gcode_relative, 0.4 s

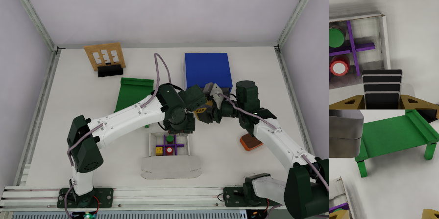R 280 -111 191, 33 86 -38, 92 -38 -6, 47. L 198 -52 166, 10 -19 -98, -7 -98 19, 23. Camera -168 6 954, 50 0 -87, -1 -100 -1

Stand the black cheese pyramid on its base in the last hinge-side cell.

T1 G91 G1 X-3.4 Y-22.3 Z3.3 A-8.6 B6.3 C-10.4 S47.7
T2 G91 G1 X-16.7 Y-11.4 Z-41.5 A3.9 B4.0 C0.6 S18.1
